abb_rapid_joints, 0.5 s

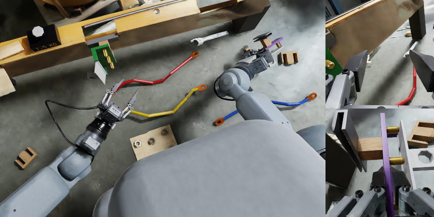R joints -76 68 19 87 64 25 61, 357 -487 110, 36 -70 -62, -93 -23 -28, 8. L joints 53 -30 41 -104 -14 -26 -15, 358 40 292, 61 -78 -16, -78 -54 -31, 55. Camera 101 23 1206, 16 -6 -98, -35 -94 0
T_ROB_R: MoveAbsJ [-75.6,68.1,18.6,87.3,64.4,24.7,60.8], vmax, fine, tool0;
T_ROB_R: g_MoveTo 8.0;
T_ROB_L: MoveAbsJ [52.9,-29.7,40.6,-103.8,-13.6,-25.6,-14.9], vmax, fine, tool0;
T_ROB_L: g_MoveTo 54.9;

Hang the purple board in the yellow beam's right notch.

T_ROB_R: MoveAbsJ [-83.5,62.1,11.8,92.5,52.0,21.9,58.1], vmax, fine, tool0;
T_ROB_R: g_MoveTo 0.0;
T_ROB_L: MoveAbsJ [52.6,-33.9,40.9,-110.1,-33.9,-16.8,-10.3], vmax, fine, tool0;
T_ROB_L: g_MoveTo 55.4;
